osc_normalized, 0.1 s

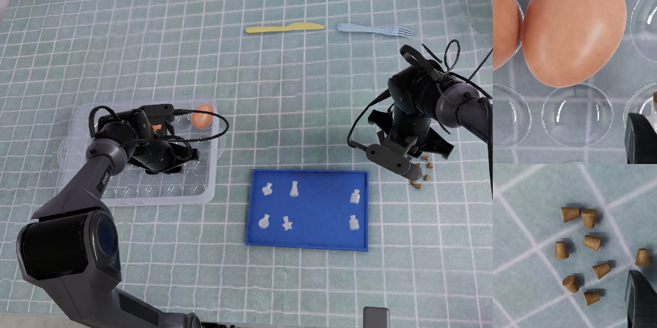R 339 -88 25, -3 -1 -100, 53 85 -2, 13. L 321 352 30, 11 0 -99, 2 -100 0, 19. Camera -30 7 863, 38 21 -90, 6 -98 -21

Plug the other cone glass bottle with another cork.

[-0.007, -0.005, -0.013, 0.000, -0.001, 0.010, 0.74, 0.000, 0.000, 0.000, 0.000, 0.000, 0.000, 0.36]
